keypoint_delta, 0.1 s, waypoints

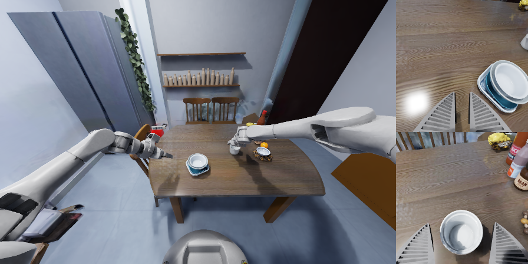R 301 601 699, 16 76 63, 97 0 -25, 109. L -200 549 528, 38 78 50, 91 -22 -35, 24. Base. Camera 689, -1 56 83, 100 2 0

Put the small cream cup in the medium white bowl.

R503506505493503498502504496 L500500500504499500496501503
